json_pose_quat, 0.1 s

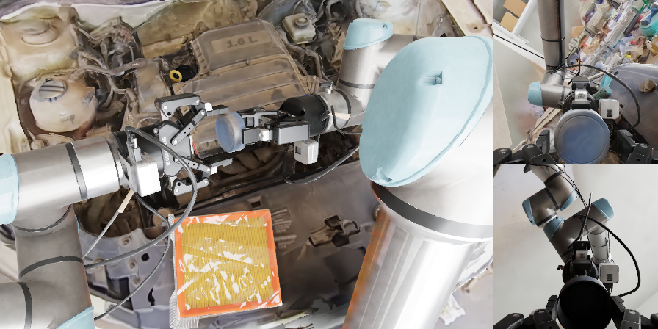R 373 -79 319, -45 84 30, -67 -54 51, 61. L 365 -64 321, 47 -84 -28, -58 -5 -81, 77. Camera 45 -94 761, 52 -1 -86, 0 -100 0
{"right": {"position": [0.373, -0.079, 0.319], "rotation": [0.209, -0.403, 0.433, 0.779], "gripper": 0.061}, "left": {"position": [0.365, -0.064, 0.321], "rotation": [0.014, 0.407, -0.690, 0.598], "gripper": 0.077}}

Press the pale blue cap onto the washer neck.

{"right": {"gripper": 0.022}, "left": {"position": [0.367, -0.067, 0.322], "gripper": 0.037}}
